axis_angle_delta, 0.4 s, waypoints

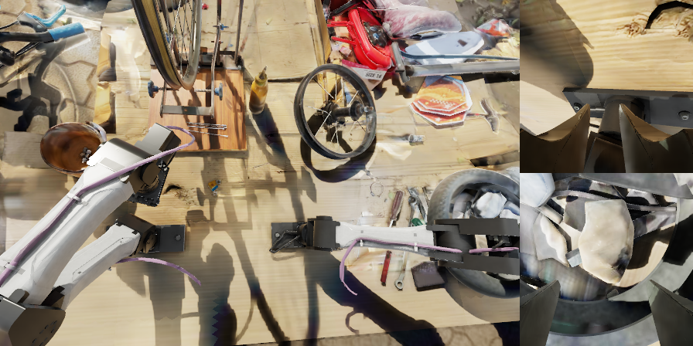R -51 -762 94, 13 -44 -89, -97 -26 -1, 85. L 98 220 64, 7 25 -97, -22 -94 -26, 28. Camera -6 0 712, 26 -13 -96, -3 -99 12

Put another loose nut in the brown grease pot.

right position: 0.0 0.0 0.0; gripper: 8.5
left position: 2.9 -11.9 -3.5; rotation: -0.35 0.09 -0.93 28.4; gripper: 2.8
